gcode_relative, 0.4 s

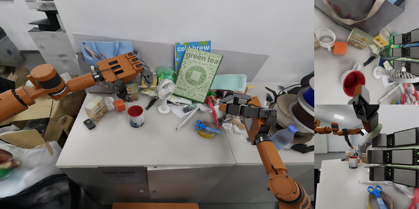R 491 -247 235, 4 100 -3, -59 5 80, 11, tips -134 -61 123, -116 -78 115, -86 -99 113, -67 -125 102. L 623 115 189, 7 9 -99, 98 -20 6, 92, tips -133 47 138, -185 152 124, -160 181 123, -132 205 111. Base. Head 0 46. Camera 85 1 664, 69 0 -72, 1 -100 1

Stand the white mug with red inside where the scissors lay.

T1 G91 G1 X0.0 Y0.0 Z0.0 A0.0 B0.0 C0.0 S10.0
T2 G91 G1 X16.7 Y5.1 Z-8.3 A0.9 B-0.9 C-9.2 S92.1
